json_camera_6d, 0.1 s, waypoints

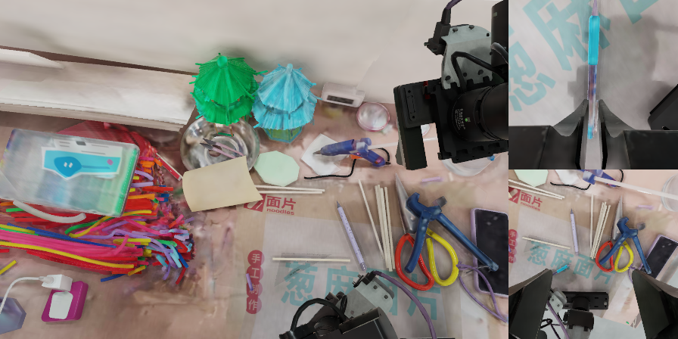R 242 -29 554, -11 -4 99, 98 -19 10, 87. L 129 282 724, 33 0 94, 73 63 -26, 10. Camera 798, 0 -41 -91
{"right": {"position": [0.242, -0.029, 0.554], "rotation": [-0.185, -0.981, -0.064, 0.976, -0.191, 0.102], "gripper": 0.087}, "left": {"position": [0.129, 0.282, 0.724], "rotation": [0.599, -0.773, -0.208, 0.729, 0.634, -0.257], "gripper": 0.010}}

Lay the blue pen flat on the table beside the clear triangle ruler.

{"right": {"position": [0.242, -0.029, 0.554], "rotation": [-0.185, -0.981, -0.064, 0.976, -0.191, 0.102], "gripper": 0.087}, "left": {"position": [0.133, 0.285, 0.723], "rotation": [0.600, -0.772, -0.209, 0.723, 0.635, -0.273], "gripper": 0.025}}
